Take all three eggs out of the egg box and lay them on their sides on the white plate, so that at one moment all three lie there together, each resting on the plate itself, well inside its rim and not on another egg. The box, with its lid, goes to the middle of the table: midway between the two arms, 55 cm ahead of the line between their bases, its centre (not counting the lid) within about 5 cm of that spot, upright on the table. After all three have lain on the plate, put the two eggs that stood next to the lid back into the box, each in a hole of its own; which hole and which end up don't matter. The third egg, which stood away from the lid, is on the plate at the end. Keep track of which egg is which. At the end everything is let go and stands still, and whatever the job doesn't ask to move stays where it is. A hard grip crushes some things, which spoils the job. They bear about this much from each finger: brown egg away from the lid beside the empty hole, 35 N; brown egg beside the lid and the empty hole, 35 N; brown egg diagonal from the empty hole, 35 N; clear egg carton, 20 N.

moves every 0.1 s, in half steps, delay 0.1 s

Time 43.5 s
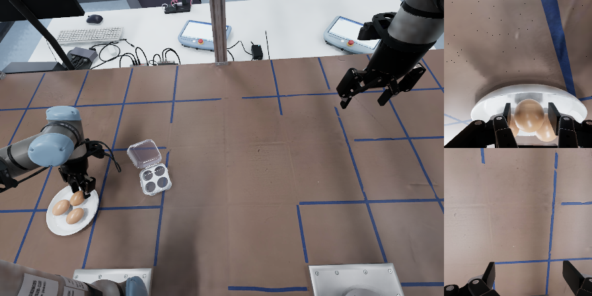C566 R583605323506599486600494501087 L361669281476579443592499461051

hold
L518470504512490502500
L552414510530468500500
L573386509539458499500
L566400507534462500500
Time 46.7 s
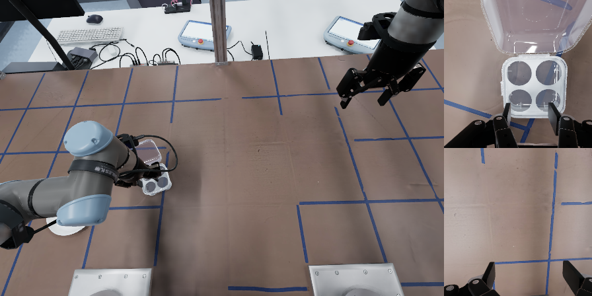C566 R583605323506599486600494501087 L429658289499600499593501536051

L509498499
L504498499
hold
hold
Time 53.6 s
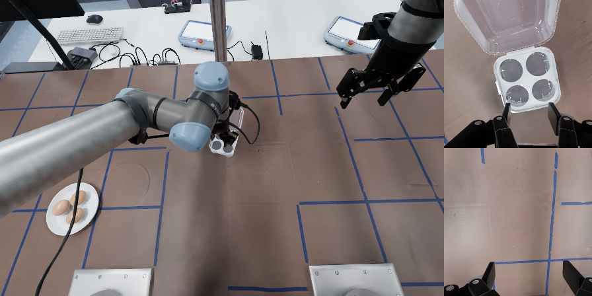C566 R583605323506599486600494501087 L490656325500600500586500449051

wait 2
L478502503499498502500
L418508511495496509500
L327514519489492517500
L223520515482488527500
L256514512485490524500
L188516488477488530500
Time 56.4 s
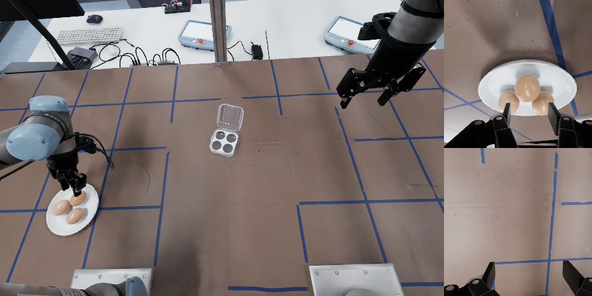C566 R583605323506599486600494501087 L361658280476579444592500460051

L498498499
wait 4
L499516502503502499500
L500550500505506498500
L499582497508510495500
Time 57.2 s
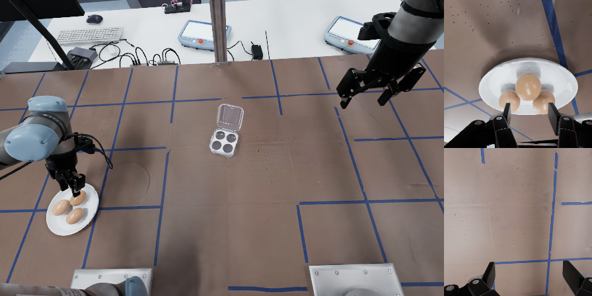C566 R583605323506599486600494501087 L361658280476579444592500460051

L499590496508512495500
L500574494506510496500
L501550496505506498500
L501528496
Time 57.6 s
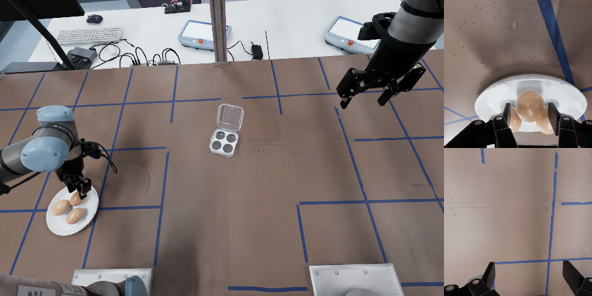C566 R583605323506599486600494501087 L360667280475581448590500456051

L501516498
L501508498
L501506498
hold
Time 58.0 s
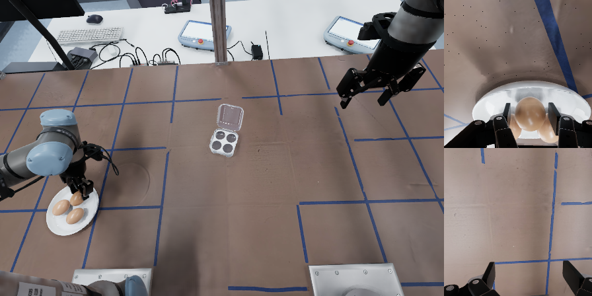C566 R583605323506599486600494501087 L360669280474582449590500456051

hold
hold
hold
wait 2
L500498500500500500481
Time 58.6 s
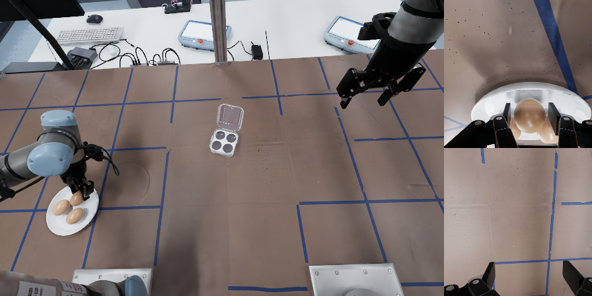C566 R583605323506599486600494501087 L361670280475582449590500456051

L500498500500500500481
L499498502500500500481
hold
L499498502500500500491
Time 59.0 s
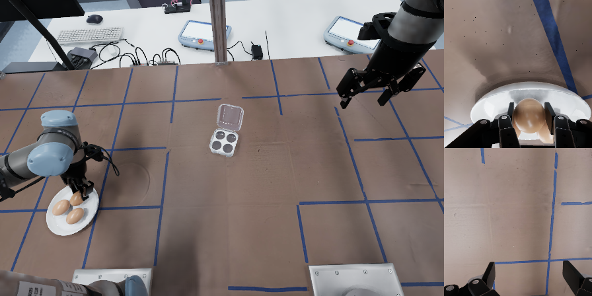C566 R583605323506599486600494501087 L361670279475582449590500456042

L499498502500500500491
L510480508505500498491
L533440516520498492490
L556400527533498486490
L565392526535498485490
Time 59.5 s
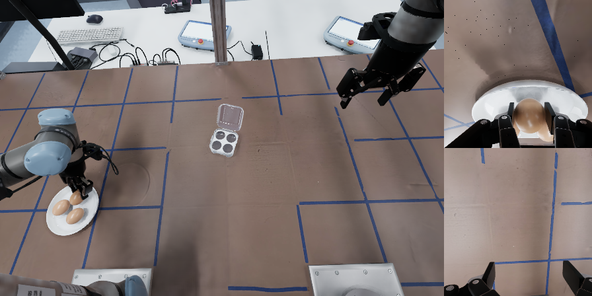C566 R583605323506599486600494501087 L362667281476584451590500456042

L555414518527498489490
L539444510520500492490
L522470504510500495490
L513486500
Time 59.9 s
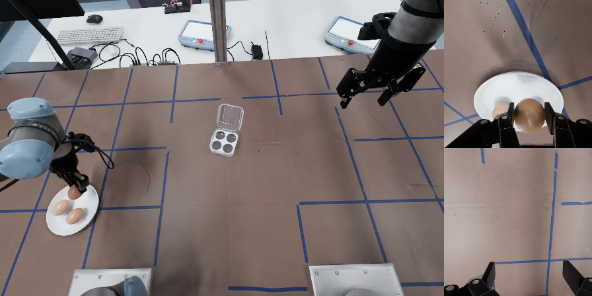C566 R583605323506599486600494501087 L368656283481590462590501457042

L506494500
L503498499
hold
hold
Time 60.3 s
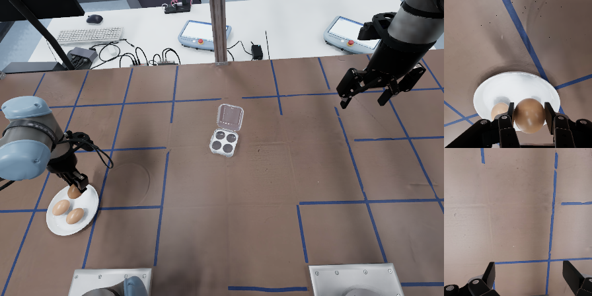C566 R583605323506599486600494501087 L369655284481591463590501457042

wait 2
L502502505501500503490
L508506520505500504490
L519512543512500507490
L536518572522500510490
L555522603532500512490
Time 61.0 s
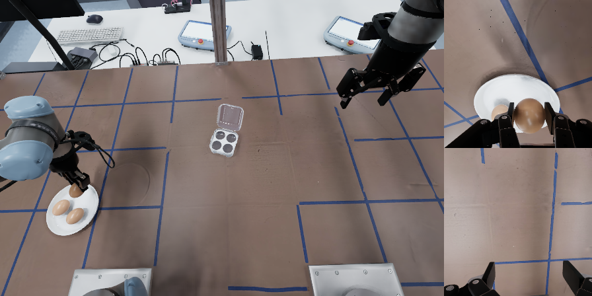C566 R583605323506599486600494501087 L370655285480592465590503457042

L576526631542500513490
L599526655553498513490
L627526673562498512490
L657520684568498507490
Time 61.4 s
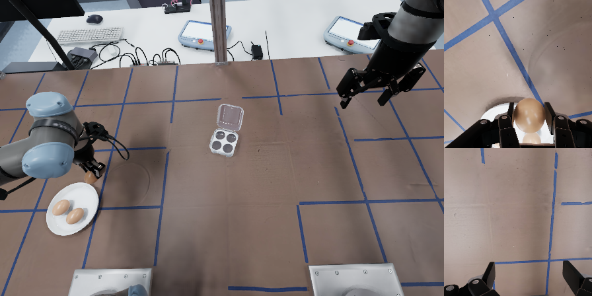C566 R583605323506599486600494501087 L378658299475595480590515458042

L687514689573500503490
L654508645558500499490
L677502640561502494490
L701494632564502487490
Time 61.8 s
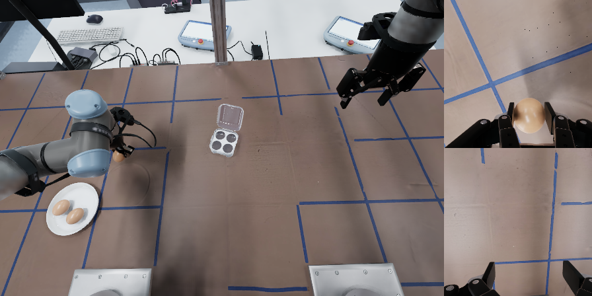C566 R583605323506599486600494501087 L397660321473596506589528465042

L740486631571504481490
L698486601555504482490
L721478590558504476490
L739472573558506470490
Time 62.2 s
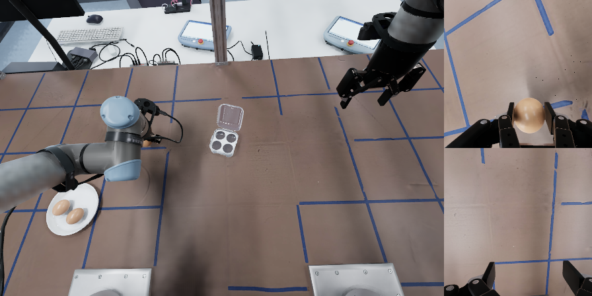C566 R583605323506599486600494501087 L422659335478592532591531471042

L767464560560508462490
L717468542548508468490
L725464524547510464490
L728458505544510461490
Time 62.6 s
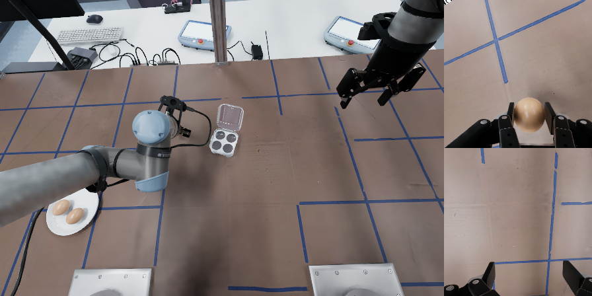C566 R583605323506599486600494501087 L450656343491585553594525475042

L737454490543512456490
L738450475542514454490
L722452463538514454490
L694456457532514458490
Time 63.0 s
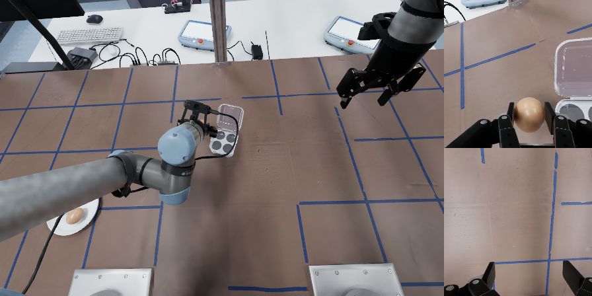C566 R583605323506599486600494501087 L477651343507574567596514474042

L657462459526512465490
L614472467518510474490
L574482478511506483490
L543490488506504489490
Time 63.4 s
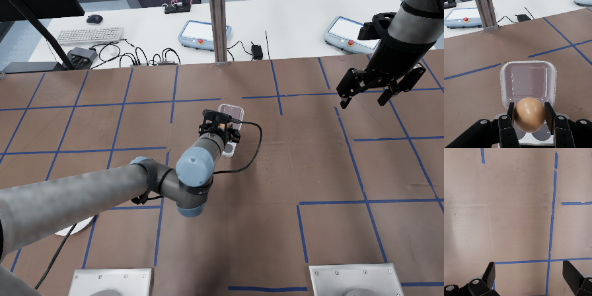C566 R583605323506599486600494501087 L497646338521564574595503470042

L524494494502502494490
L511498498
L506498500
hold
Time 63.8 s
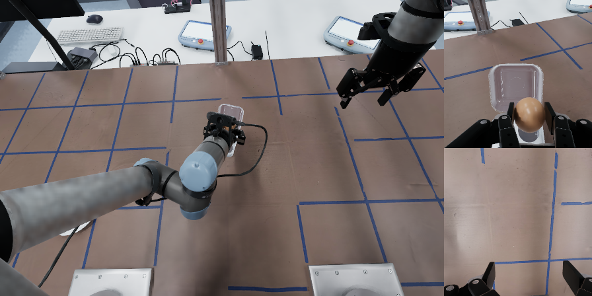C566 R583605323506599486600494501087 L501645337524562575595500469042

hold
hold
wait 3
L500536500
L503598499
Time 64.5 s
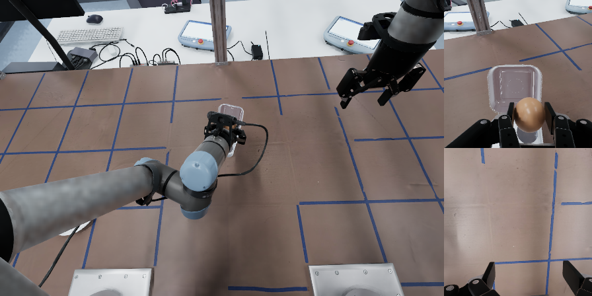C566 R583605323506599486600494501087 L501645337524562575595500469042

L501628496
L501612496
L499580496
L499546497
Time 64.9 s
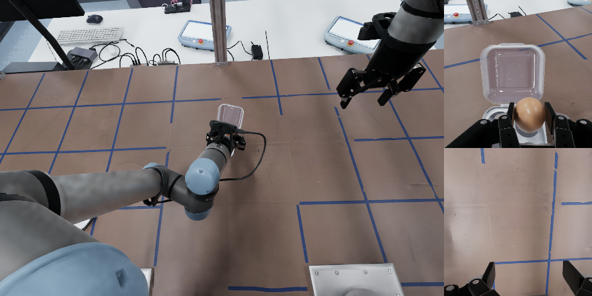C566 R583605323506599486600494501087 L501657337524562575595500469042

L498522499
L500508500
hold
L499492502
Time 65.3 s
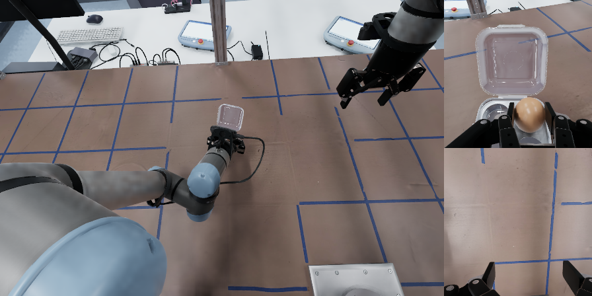C566 R583605323506599486600494501087 L501662336524562575595500469042

L499490502
L500490500
L500490500
L500492500
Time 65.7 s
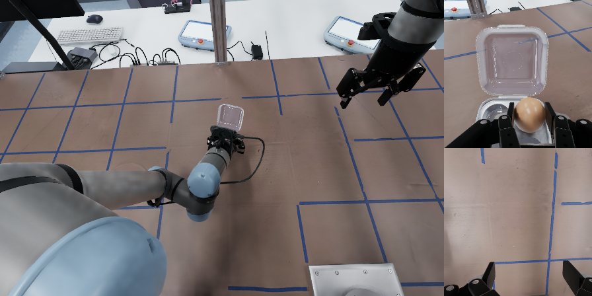C566 R583605323506599486600494501087 L501662336524562575595500469042

hold
hold
hold
L500504500
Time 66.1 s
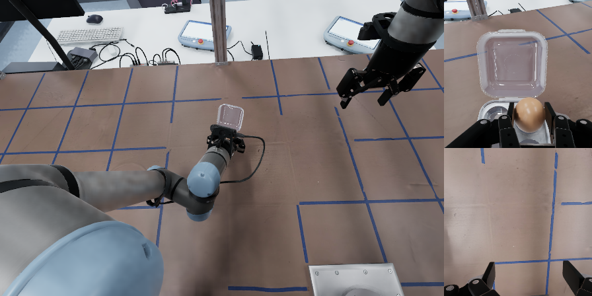C566 R583605323506599486600494501087 L501661337524562575595500469042

L500504500
L500504500500502500514
L500504500500502500510
L500504500500502500510
L498502499500500500510
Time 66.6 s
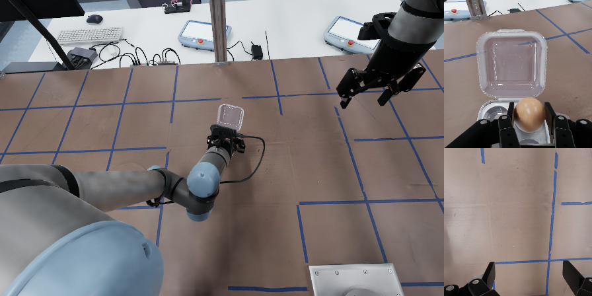C566 R583605323506599486600494501087 L501661337525561575595500469044

L498502499500500500506
hold
hold
hold
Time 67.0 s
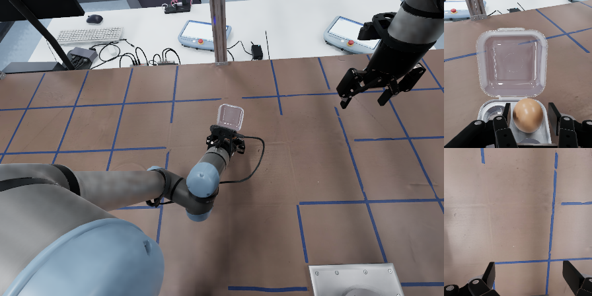C566 R583605323506599486600494501087 L501661336525561575595500469051

L499494502497500501500
L493484502492500504500
L485470499485502507500
L478452496479502512500
L470442489474504514500
L468440482472504513500
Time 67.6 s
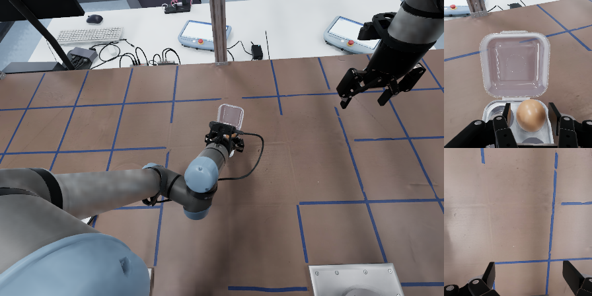C566 R583605323506599486600494501087 L500659336523566571595501468051

L471448481477504511500
L478462484483502507500
L487476489490502505500
L494486494
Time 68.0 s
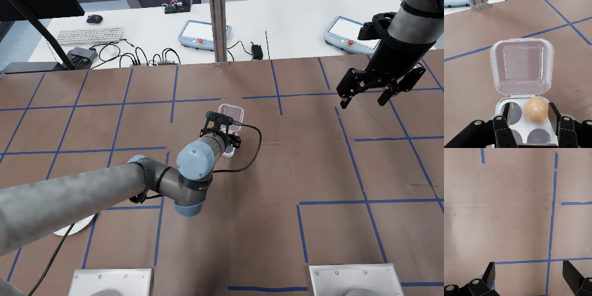C566 R583605323506599486600494501087 L496653334521574564594502467051

L497492497
L498494499
L500494500
L500496500
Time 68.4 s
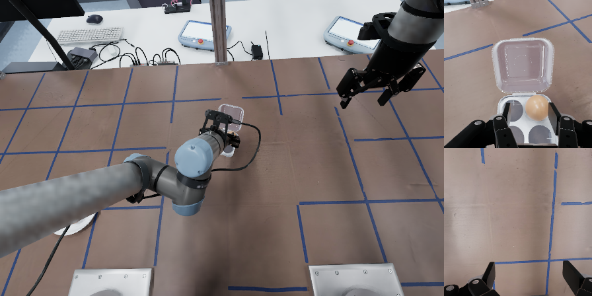C566 R583605323506599486600494501087 L496652334521575562594502466051

hold
hold
L490502505499498502500
L454510515497496509500
L399524527491492520500
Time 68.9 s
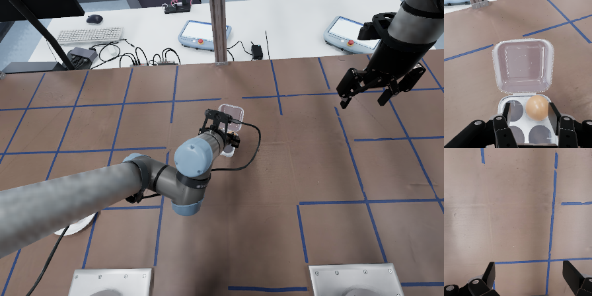C566 R583605323506599486600494501087 L495652334520576562594502466051

L331536537481488534500
L263550538472484547500
L297544527475488540500
L250548514466486547500
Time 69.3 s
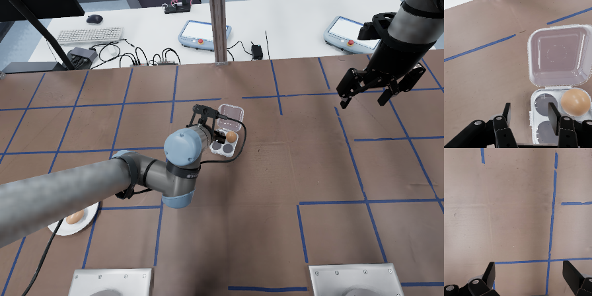C566 R583605323506599486600494501087 L478655338508581558595512470051

L205550492455486554500
L256540487461490543500
L211540460448490549500
L286528461460492534500
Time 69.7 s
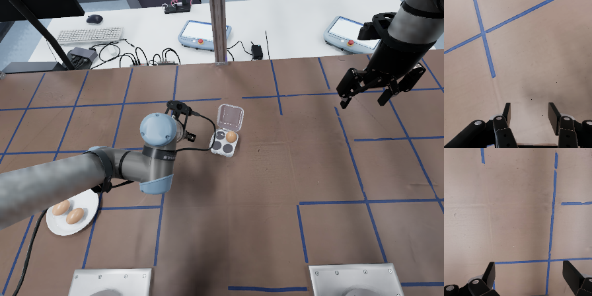C566 R583605323506599486600494501087 L447661339488589545592527472051

L240528430446492538500
L303520440458494527500
L255518401442496530500
L313512418454496522500
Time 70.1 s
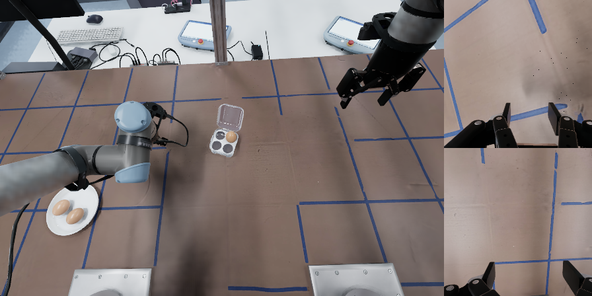C566 R583605323506599486600494501087 L418664333473593527589535469051

L272508378438498524500
L248500339424498522500
L295498360437498516500
L285488329426500510500
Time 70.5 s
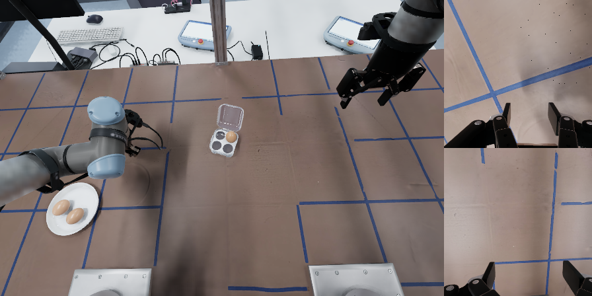C566 R583605323506599486600494501087 L395665322464593507586536463051

L295478307422500504500
L342480343436500500500
L348472326434502495500
L365468326436502490500
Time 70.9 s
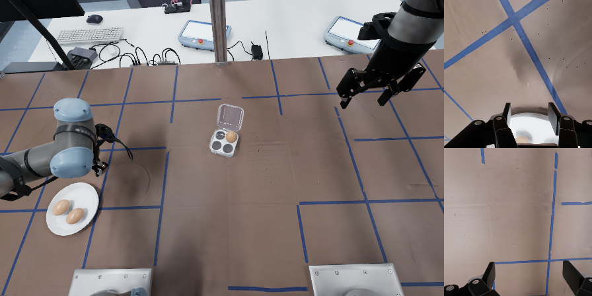C566 R583605323506599486600494501087 L367663299460588476584525453051

L378464324437502486500
L398464340444502484500
L426470376456500486500
L453480417472500490500
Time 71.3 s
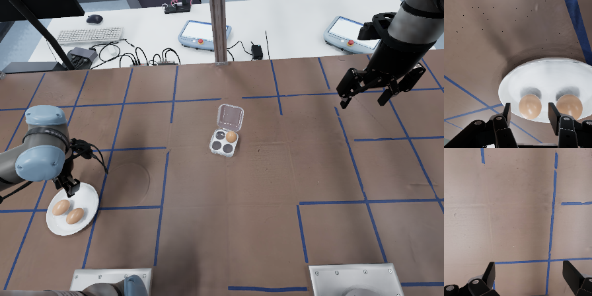C566 R583605323506599486600494501087 L352659279464581454585508448051

L475488453483500494500
L488496474492500497500
L494498487
L498500495
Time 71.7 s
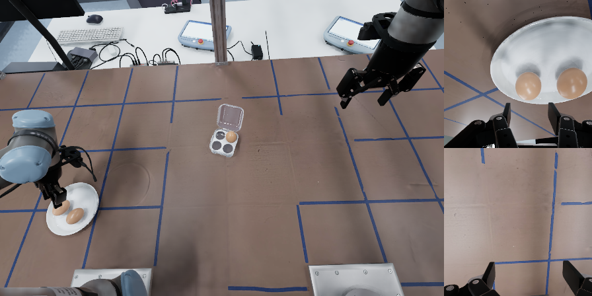C566 R583605323506599486600494501087 L348657272467578447585501447051

hold
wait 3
L500518500503502497500
L501552503509504493500
L501584503515506488500
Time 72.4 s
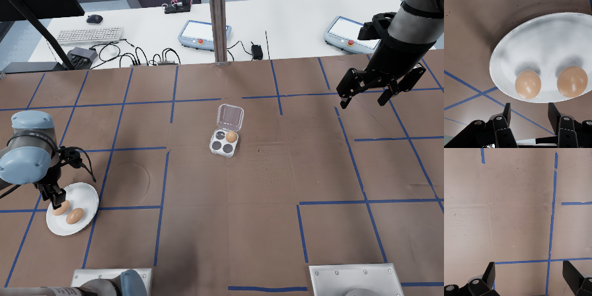C566 R583605323506599486600494501087 L347658271467578447585500447051

L503592503517506489500
L502572501513504492500
L502548501508502495500
L502526501505502498500
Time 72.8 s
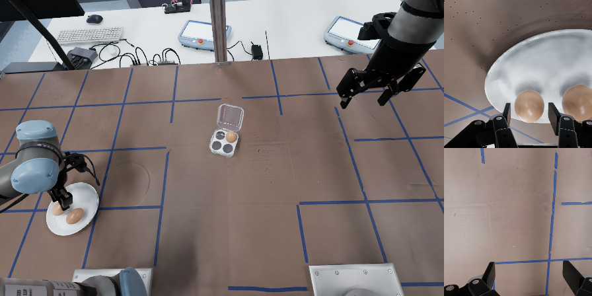C566 R583605323506599486600494501087 L348667271469582453584500445051

L502514501
L502508501
L502504501
hold
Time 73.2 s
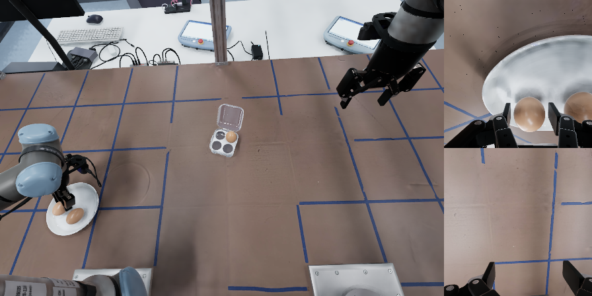C566 R583605323506599486600494501087 L348669271469583454583501445051

hold
hold
hold
L500500500498500499481
L500498500498500499481
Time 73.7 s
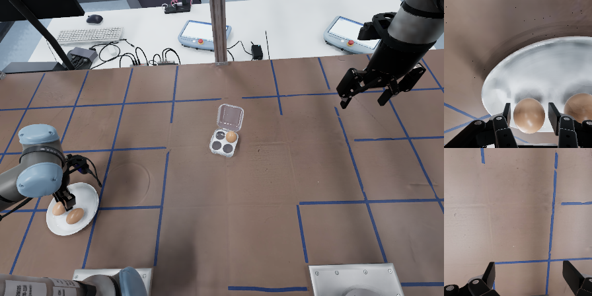C566 R583605323506599486600494501087 L348670271469583454583500445051

L500498500498500499481
hold
L497498501500500500491
L497500501502500501491
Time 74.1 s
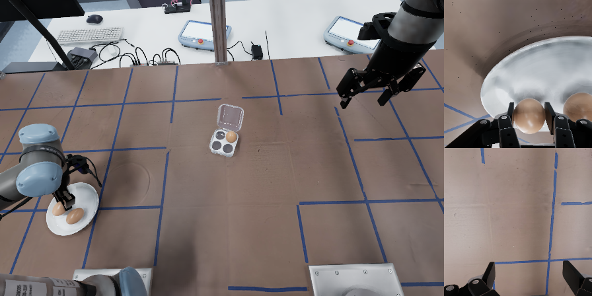C566 R583605323506599486600494501087 L348670271469583454583500445042

L508482507508498496491
L530442517520496490490
L556402527531494484490
L563392525534494482490
L553412517528496487490
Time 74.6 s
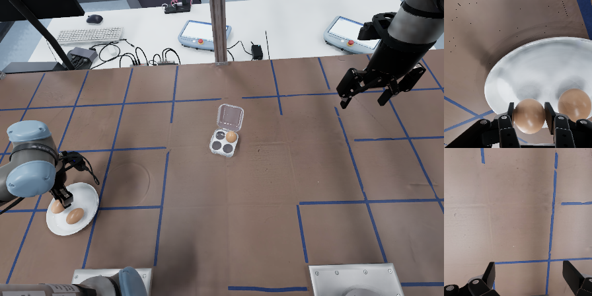C566 R583605323506599486600494501087 L351664273473587459584501446042

L537442509518498492490
L522468504510498495490
L513484500
L506494500
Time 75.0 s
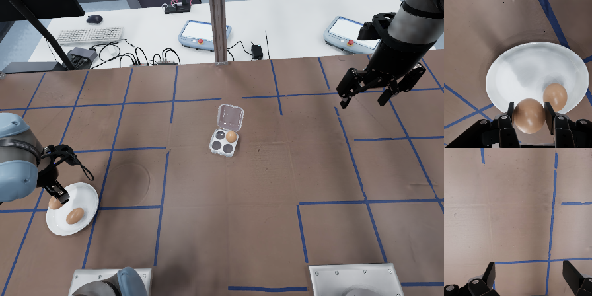C566 R583605323506599486600494501087 L356655275477591467585502447042

L503498499
hold
hold
hold
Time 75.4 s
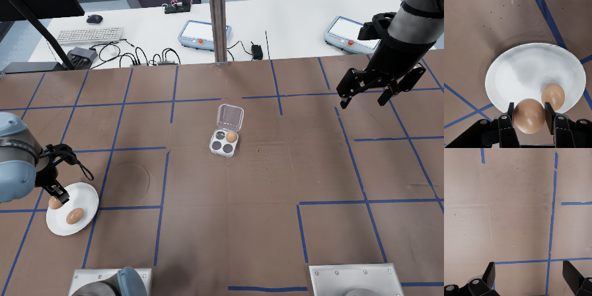C566 R583605323506599486600494501087 L356655275478592468585502447042

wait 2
L502502505
L508504520505500504490
L518510545512500507490
L533516574522498510490
L552522604534498512490
L574526631542496513490
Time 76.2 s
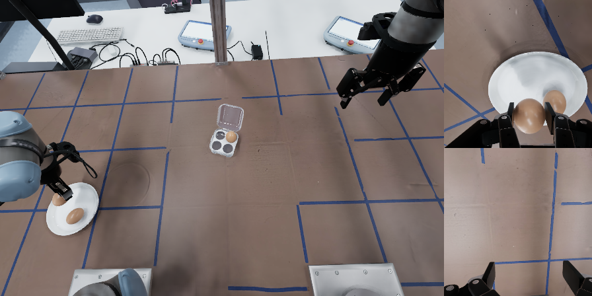C566 R583605323506599486600494501087 L358656280476593472585506448042

L599528655553496513490
L625528672561494509490
L655526683568494505490
L685520688573494499490
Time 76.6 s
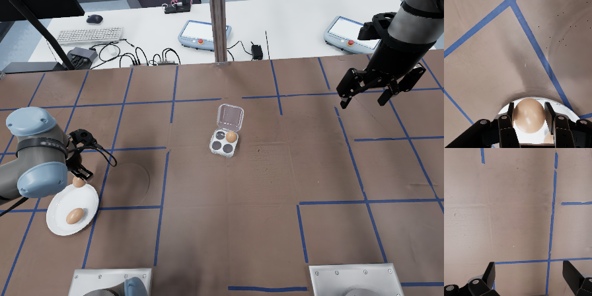C566 R583605323506599486600494501087 L368659297471595490585522453042

L652514644558496498490
L676508638560498492490
L701500632563500484490
L738494630568500476490
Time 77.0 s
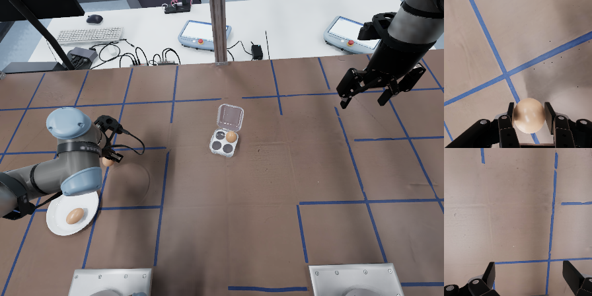C566 R583605323506599486600494501087 L388661317471594516586533462042

L698494599554502479490
L721486588556502473490
L738480571556504467490
L768472558560506458490
